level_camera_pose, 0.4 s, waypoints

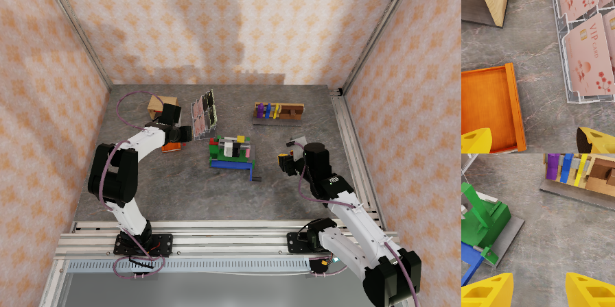R 213 782 438, -29 58 76, 94 1 35, 38. L -203 871 585, 5 84 54, 100 -8 3, 61. Camera 953, 1 87 49, 100 -1 0
R553695360471558576594501535038 L449718396505584554600492503061

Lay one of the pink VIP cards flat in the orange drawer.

R553695360471558576594501535037 L456711403520594527598481493043
